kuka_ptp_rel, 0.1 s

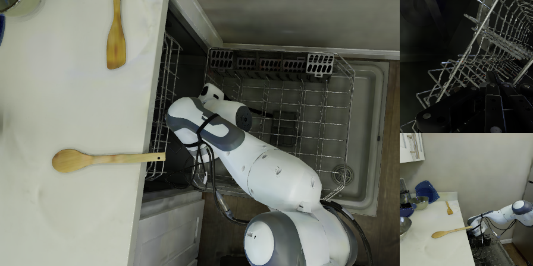R joints -11 87 49 -82 35 169 -65, 626 411 -286, 16 79 -59, -43 59 68, 0. Camera 455 0 856, 8 25 -96, 3 -97 -25

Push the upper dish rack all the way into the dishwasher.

PTP_REL {A1 0.02, A2 0.07, A3 0.01, A4 0.07, A5 0.05, A6 -0.01, A7 -0.06}
GRIP(0.2)
